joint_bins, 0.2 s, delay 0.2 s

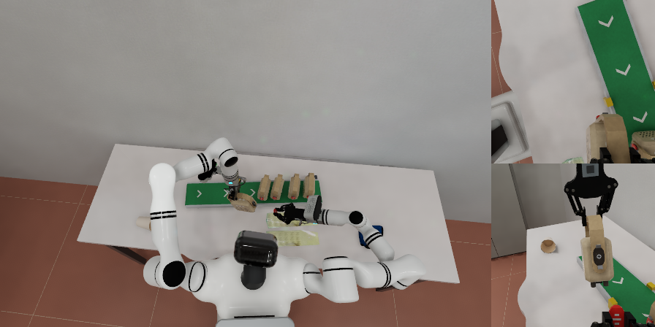R joints 6 71 -114 -102 120 48 -73, 292 -103 248, 28 82 -50, 93 -36 -8, 17. L joints -99 -70 157 72 -115 -77 -131, 346 69 303, -1 -4 -100, 95 -31 0, 22. Camera -120 2 1398, 49 2 -87, 1 -100 -2

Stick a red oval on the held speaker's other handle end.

128 133 130 130 128 130 119 40 128 128 128 128 128 128 128 2
